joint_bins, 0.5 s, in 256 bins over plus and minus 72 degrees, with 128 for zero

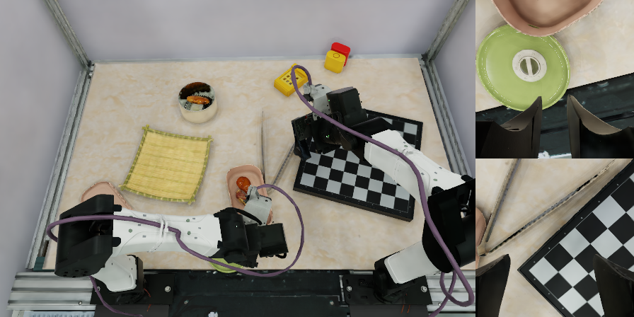R joints 21 86 60 -23 -9 -2, 344 -145 126, 54 39 -75, 47 -88 -11, 86. L joints -82 90 58 -49 -21 -61, 74 35 66, 37 -9 -93, -32 -95 -4, 26. Camera -160 15 960, 48 3 -88, 1 -100 -4

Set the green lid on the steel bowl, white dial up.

128 128 128 128 128 128 255 129 128 128 129 128 129 75
